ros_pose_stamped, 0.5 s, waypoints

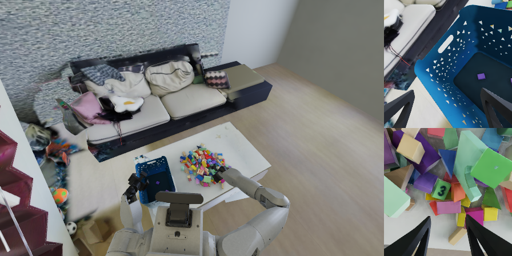R 569 -258 65, 13 11 -98, 60 -80 -1, 48. L 434 331 305, 80 -3 -60, -34 -85 -41, 89. Camera -51 -48 1429, 66 3 -75, 6 -100 2
right_pose: {position: {x: 0.5688, y: -0.2583, z: 0.0649}, orientation: {x: -0.946, y: -0.314, z: -0.081, w: 0.031}}
right_gripper: {position: 0.0484}
left_pose: {position: {x: 0.4335, y: 0.3312, z: 0.3051}, orientation: {x: -0.857, y: 0.254, z: -0.435, w: 0.112}}
left_gripper: {position: 0.0890}

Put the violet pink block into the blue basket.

right_pose: {position: {x: 0.5732, y: -0.2558, z: 0.0355}, orientation: {x: -0.947, y: -0.310, z: -0.077, w: 0.026}}
right_gripper: {position: 0.0505}
left_pose: {position: {x: 0.4333, y: 0.3314, z: 0.3050}, orientation: {x: -0.857, y: 0.253, z: -0.435, w: 0.112}}
left_gripper: {position: 0.0889}
